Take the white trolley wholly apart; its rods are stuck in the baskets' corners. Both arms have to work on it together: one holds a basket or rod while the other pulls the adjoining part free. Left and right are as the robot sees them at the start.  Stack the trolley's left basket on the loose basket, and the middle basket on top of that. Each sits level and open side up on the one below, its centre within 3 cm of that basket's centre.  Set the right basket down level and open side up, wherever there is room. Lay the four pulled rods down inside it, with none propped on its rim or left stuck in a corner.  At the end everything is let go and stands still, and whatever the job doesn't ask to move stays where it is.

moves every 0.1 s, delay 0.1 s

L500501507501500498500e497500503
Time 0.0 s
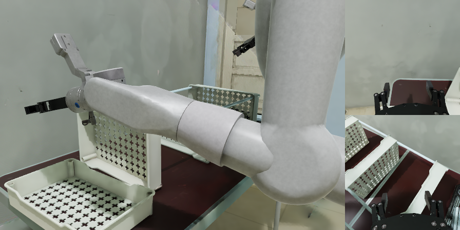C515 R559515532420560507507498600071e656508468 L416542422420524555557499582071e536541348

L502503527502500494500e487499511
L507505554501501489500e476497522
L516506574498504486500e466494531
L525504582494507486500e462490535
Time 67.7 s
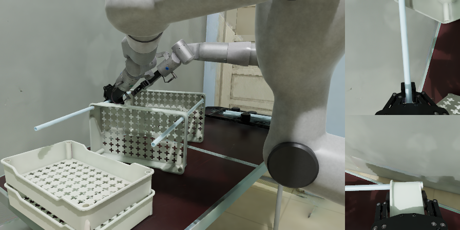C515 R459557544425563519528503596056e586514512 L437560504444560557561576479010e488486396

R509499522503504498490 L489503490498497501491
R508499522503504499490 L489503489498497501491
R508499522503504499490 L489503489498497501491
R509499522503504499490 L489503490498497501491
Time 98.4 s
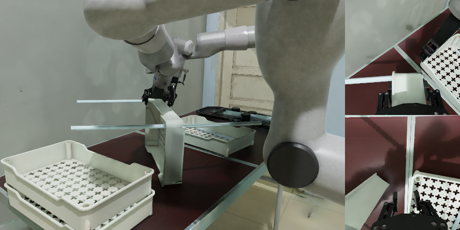C515 R488570527472596494554521581031e585497522 L482558503479564574597504524057e481487381

R498495498
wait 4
R498501499e499500500
R494499499500499502500e498501499
R489497499500498504500e496501499
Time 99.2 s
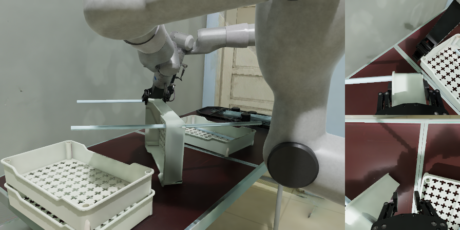C515 R484566525467594492551525582031e585496522 L482558503479564574597504524057e481487381

R484496499500497505500e495501499
R480495498501496506500e493501498
R476493497501496508500e492501498
R474491496501495509500e491502498
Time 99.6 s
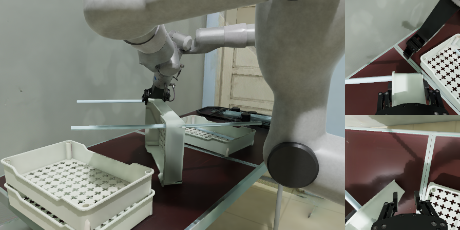C515 R476563525458590491544529585031e583497521 L482558503479564574597504524057e481487381

R473490495501493509500e490502497
R471488492500492510500e489501497
R472487490500491510500e488501497
R474488489501490509500e488501496
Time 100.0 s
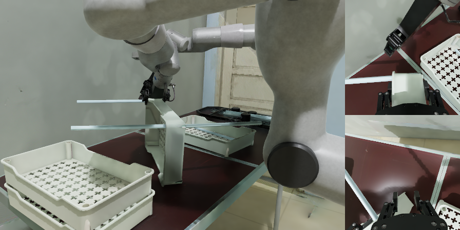C515 R467559523448585487532533589031e580497521 L482558503479564574597504524057e481487381

R475488487501489509500e487501496
R477487485501488508500e487501496
R481488484501488507500e487501496
R484490482500488506500e488500496
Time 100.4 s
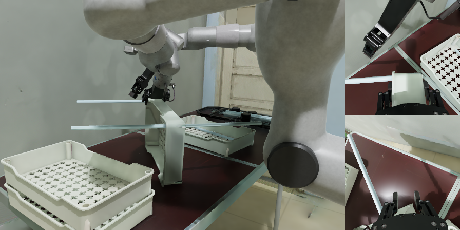C515 R458554518441578479512535593031e575497519 L482558503479564574597504524057e481487381

R488492483500487504500e488500496
R492494483501487503500e488500495
R494494482500488502500e489500496
R496496483500489501500e490500496
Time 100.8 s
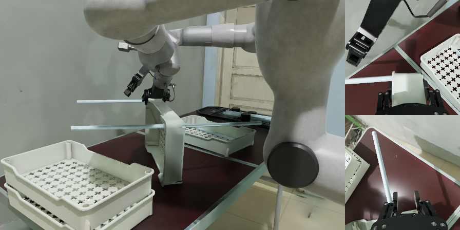C515 R454551511442575468492534594031e571498518 L482558503479564574597504524057e481487381

R498497485500490501500e491500496
R500498487500491500500e492500497
R501498490500492499500e493500497
R501498491500494499500e494500497
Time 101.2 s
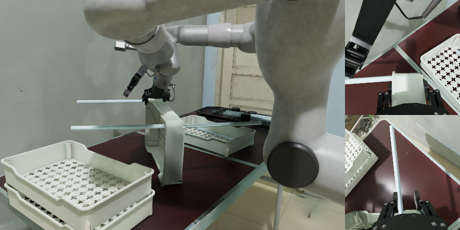C515 R454551505447575460479534592031e568498516 L482558503479564574597504524057e481487381

R500499493500496500500e496500498
R500500496e497500499
R499500498e498499499
hold
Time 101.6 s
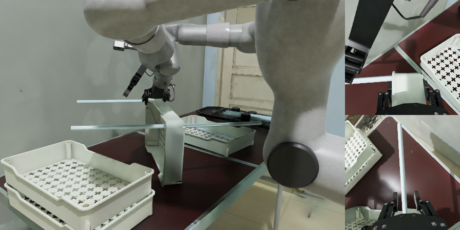C515 R455550503449575457475535590031e567498516 L482558503479564574597504524057e481487381

hold
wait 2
R500508495e500504498
R500523488500500502500e504513495
R501528485499500503500e506516494
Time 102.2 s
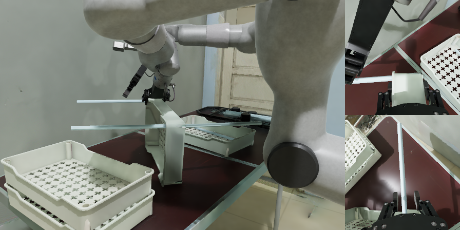C515 R454553501447574458474533591031e567499515 L482558503479564574597504524057e481487381

R503518490e503510496
R501506497
hold
hold
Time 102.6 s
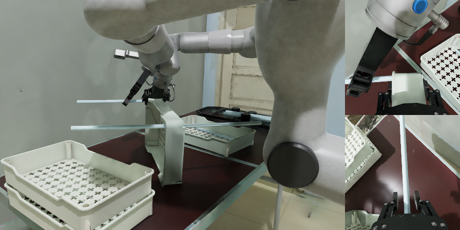C515 R454558499447573457473534590031e568502514 L482558503479564574597504524057e481487381

hold
hold
R500500500500500500468
R500501500500500500468
R500501500500500500481
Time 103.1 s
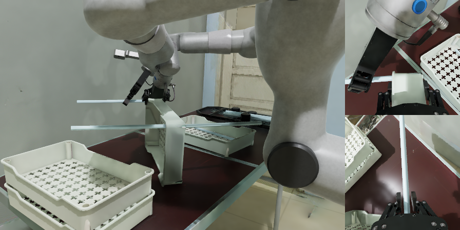C515 R454558499447573457473534590015e568502514 L482558503479564574597504524057e481487381

R500501500500500500490
R500501500500500500490
R500501500500500500490
R493501498e492498497
R479500494499500499490e476494491
R467497490e465489486 L502500500
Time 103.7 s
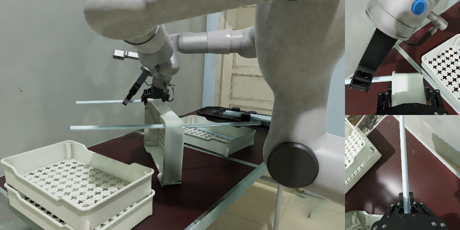C515 R453558498447573456474535590010e566501513 L480558503478564574597505525057e481487381

R469495491e470489487 L509500501
R483495495e485493494 L512500502
R495496500 L503500501
R499498500 L502500501
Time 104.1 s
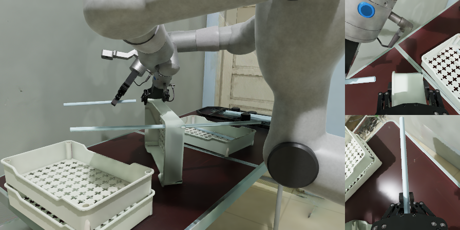C515 R444558496447573457474535590010e557498509 L481558503478564574597505524058e481487381

R500498500
R500498500
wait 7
R501500515498506505490e514507505
R505497554494519515490e542519514
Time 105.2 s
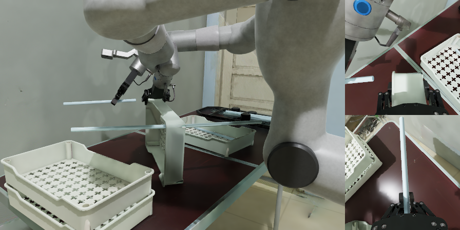C515 R443556497443570457475535590010e561500511 L482558503479564574597504524058e481487381

R519495596493532520490e564524519
R528498593496529514490e558517515
R521503546499513504490e529507506
R507503508
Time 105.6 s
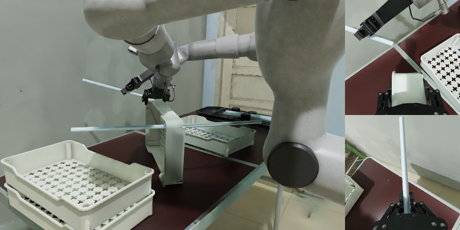C515 R448553527419554476498538593010e576505516 L482558503479564574597504524058e481487381

R500501498
hold
hold
R503504501500501500490e504502500
R510511503501503500490e513504501
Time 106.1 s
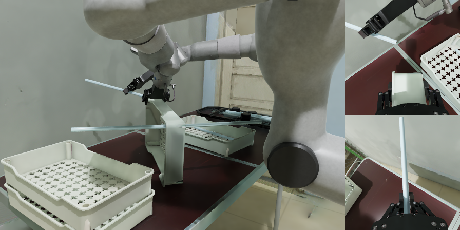C515 R449554527419554477499538592010e580506516 L482558503479564574597504524058e481487381

R522520507502505501490e526506503
R536529510503507500490e539506504
R549536510504509498490e548503504
R559539507503511497490e555497503
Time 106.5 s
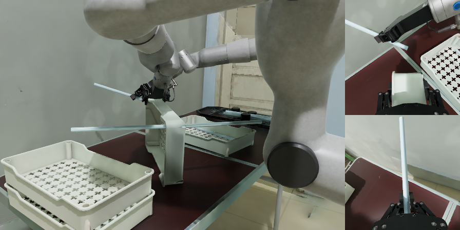C515 R458561530416553486506535594010e589507517 L482558503479564574597504524058e481487381

R568540501502512496490e558490502
R575539495502512494490e558482502
R580536488500512492490e553474501
R582532483498513490490e546468501
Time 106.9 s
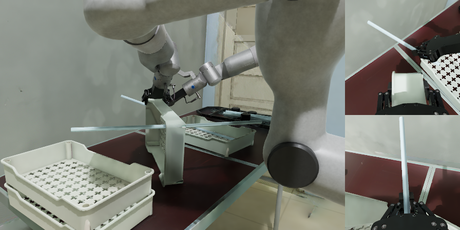C515 R484574530418557503525531592010e611502518 L482558503479564574597504524058e481487381

R581529478498512488490e538464502
R578525474497511487490e528463502
R571519475497510488490e519464503
R561515477497508488490e512469503
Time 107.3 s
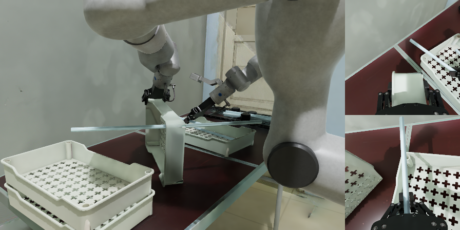C515 R514583522428568515546529584010e625489519 L482558503479564574597504524058e481487381

R548512480497506490490e506476502
R529506488498504494490e503486501
R514503495499501497490e501494500
R504500499
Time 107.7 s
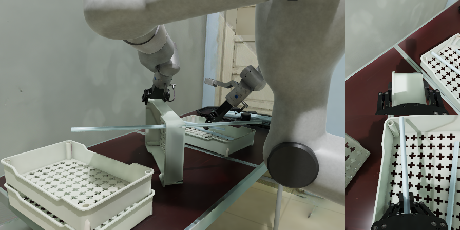C515 R530587516438576518555526579010e628481519 L482558503479564574597504524058e481487381

hold
hold
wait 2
R506509498500505499490e502509497
R521526491498514498490e506523492
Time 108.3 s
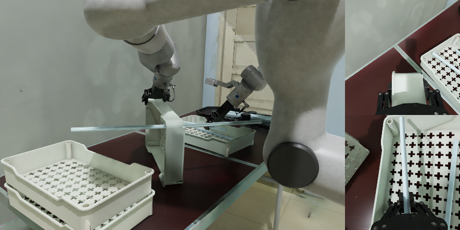C515 R531588516439577519556526578010e628481519 L482558503479564574597504524058e481487381

R526531484496515497490e508526490
R518520486496507497490e505515494
R505506495
hold
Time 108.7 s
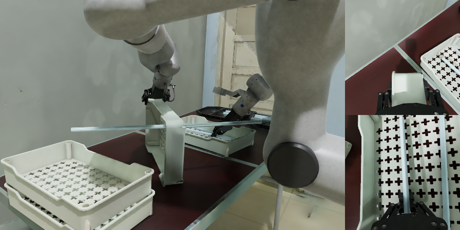C515 R538595513444579525568526569010e630488517 L482558503479564574597504524058e481487381

hold
hold
hold
R500500500500500500522
R500499500500500500522
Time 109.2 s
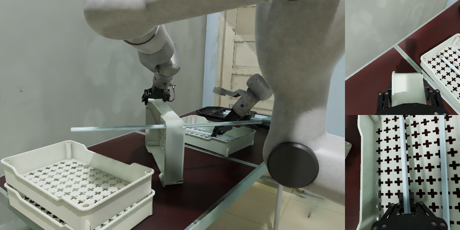C515 R538596513444579525568526569011e630488517 L482558503479564574597504524058e481487381

R500499500500500500518
hold
hold
hold
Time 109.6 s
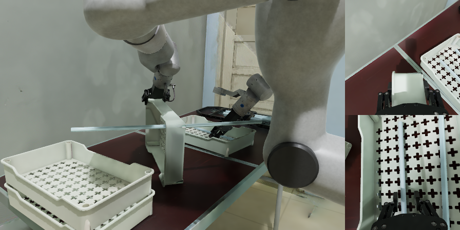C515 R538595513444579525568527569031e630488517 L482558503479564574597504524058e481487381

hold
hold
hold
R497497497499499501500e500498500
R489488491497495505500e500492502
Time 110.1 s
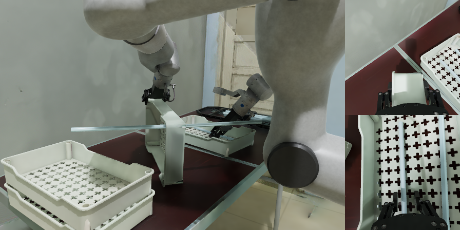C515 R538595512443579524567527569031e630486517 L482558503479564574597504524058e481487381

R482478483494490510500e500484504
R481472479493488511500e499480505
R485474479494489509500e498481505
R491483484496492506500e498487503
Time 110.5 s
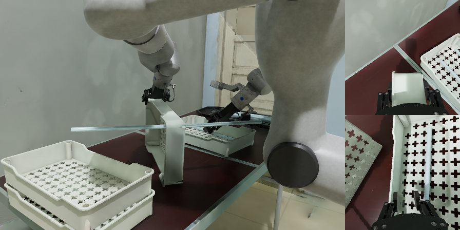C515 R530585505431571509553542574031e630482518 L482558503479564574597504524058e481487381

R497493494498497502500e499494502
hold
hold
hold
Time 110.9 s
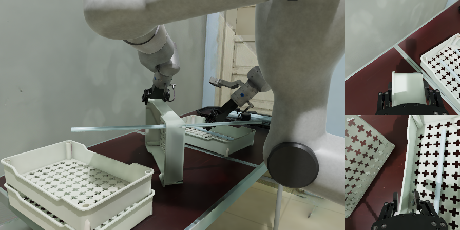C515 R529582502428569504548546575031e629479519 L482558503479564574597504524058e481487381

hold
R497499491499497501500e501502499
R489494471494491504500e502508497
R480486445487483507500e504515495
R479477427483478510500e506521492
R483467419480476511500e506525490
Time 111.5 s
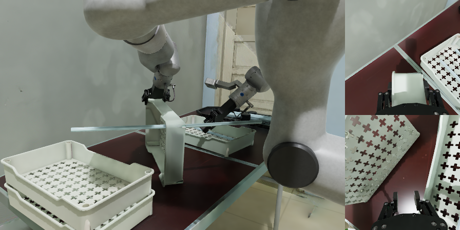C515 R524578486425563481530558576031e630483517 L482558503479564574597504524058e481487381

R491461419478475511500e506526489
R499457427478476510500e505526488
R505458443481480508500e505523488
R506465460485485506500e504518490
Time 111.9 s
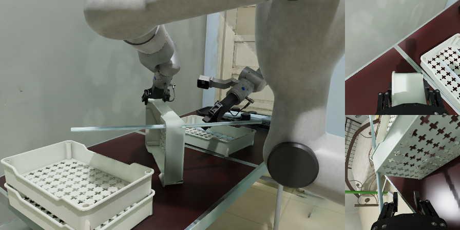C515 R523562453433540438495581558031e633492514 L482558503479564574597504524058e481487381

R505479476491492504500e502512494
R500492492497497502500e501505497
R499498498
hold
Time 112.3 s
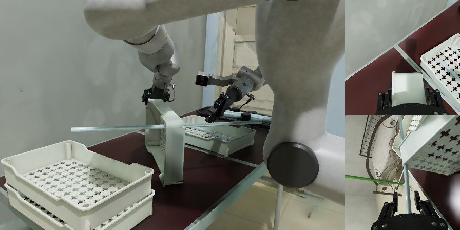C515 R524555445439530427485587548031e633496511 L482558503479564574597504524058e481487381

hold
hold
R501507492e503510493
R504519477e509527479
R505520472e510530474
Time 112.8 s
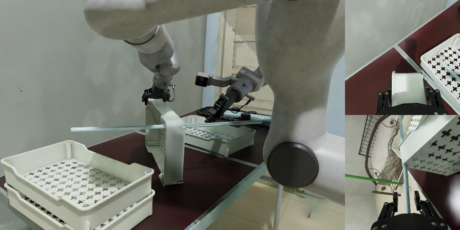C515 R525558441439531427484585549031e634500509 L482558503479564574597504524058e481487381

R502509483497502500500e506517484
R500502495
hold
hold
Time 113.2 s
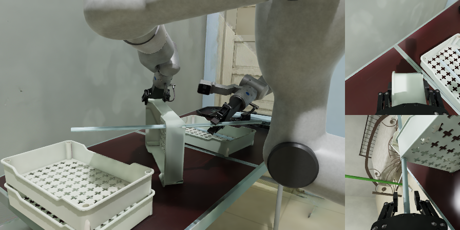C515 R525560437438529427485587548031e636505504 L482558503479564574597504524058e481487381

hold
R500500499500500500468
R500500499500500500468
R500500499500500500481
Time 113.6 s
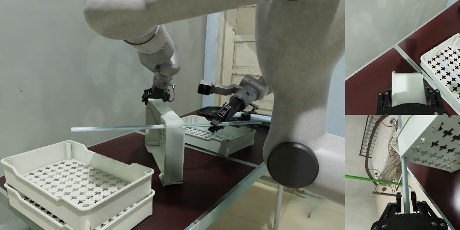C515 R525561437438529427485587547010e636505504 L482558503479564574597504524058e481487381

R500500500500500500490
R500500500500500500490
R500500499500500500490
L500499499500500501514
L500498500500500500514
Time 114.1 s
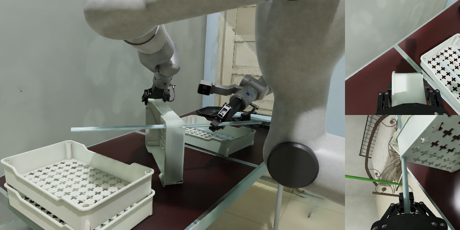C515 R525561437438529427485587547010e636505504 L482558503479564574597504524058e480486381

L500477500500500500512
L499455500
L496462503
L497484502
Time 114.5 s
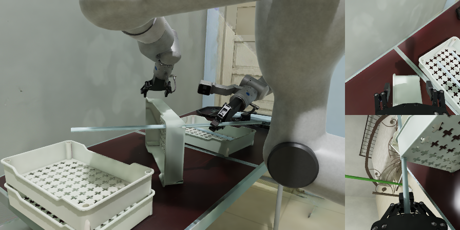C515 R525561437438529427485587547010e636505504 L483549503479565573597504524070e479483380

L499497500
L498497500
L498497500
L498497500
L499497501
L499498501
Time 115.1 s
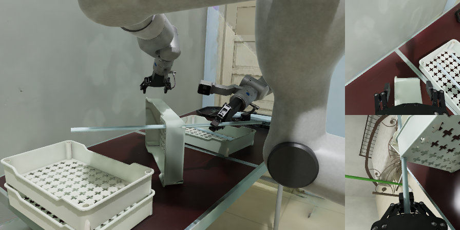C515 R525561436438529427485587547010e636505504 L482547503479564574597504524070e479482380

hold
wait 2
L502498496499501500500e499494499
L510496485496503500500e495480494
L518496467492505500500e493463488
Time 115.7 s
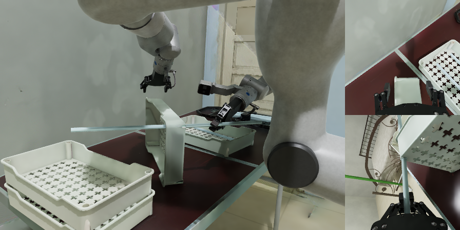C515 R525561436438529427485587548010e636505504 L483546502480565573597504523070e478479379

L521498448489505500500e493449481
L519501429485503499500e496439475
L516505414482501498500e502436471
L512504408482497498500e508440468
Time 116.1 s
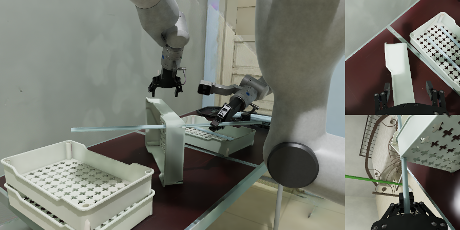C515 R525561436438529427485587548010e636505504 L493547478486578561598504518070e477460371

L510504412483494497500e511448470
L509502428487494497500e512461475
L505500455492496499500e509476484
L501500482497499500500e504490493
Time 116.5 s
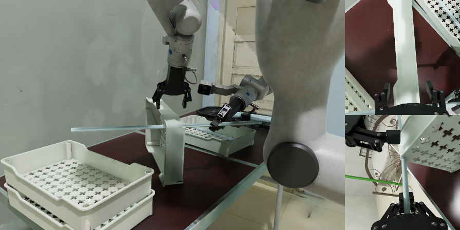C515 R525561436438529427485587548010e636505504 L498548446487590542597503524070e480441361

L500501496
hold
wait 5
L499513499e497506506
L499536497e493519517
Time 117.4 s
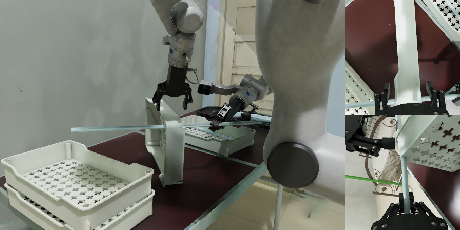C515 R525561436438529427485587548010e636505504 L498549443486590541597504524070e481440360

L501543495e492523521
L503526495e496514512
L501507499
hold
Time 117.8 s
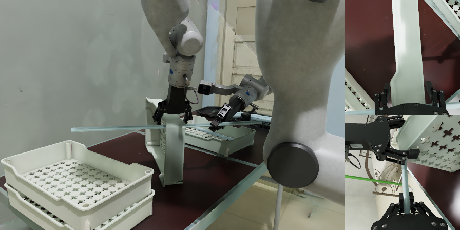C515 R525561436438529427485587548010e636505504 L498560442487591540597504524070e479446365

hold
hold
L499501501500499500460
L499501501500499500460
L500501501500500500460e496510494
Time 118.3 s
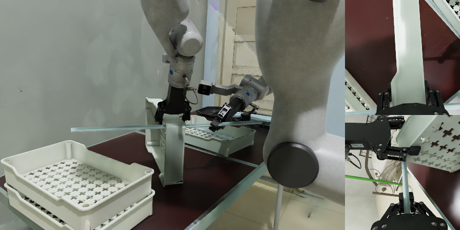C515 R525561437438529427485587548010e636505504 L498561442486591540597504525058e479446365

L500500501500500500460e496510493
L500500500500499499460
L500500500500499500460
hold
